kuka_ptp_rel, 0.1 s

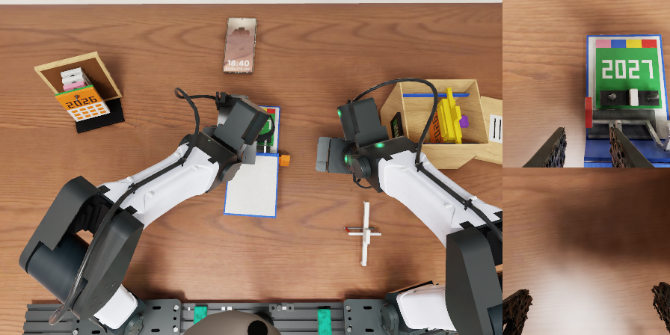R joints 17 88 46 -25 6 20, 322 -179 66, 39 -1 -92, -7 -100 -2, 93. L joints -38 98 57 -18 -19 -27, 352 59 90, 56 -2 -83, -7 -100 -2, 30. Camera 3 20 883, 34 0 -94, 0 -100 0

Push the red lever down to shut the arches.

R: GRIP(92.6)
L: PTP_REL {A1 0.01, A2 0.01, A3 0.05, A4 -0.07, A5 0.02, A6 0.02}
L: GRIP(30.3)
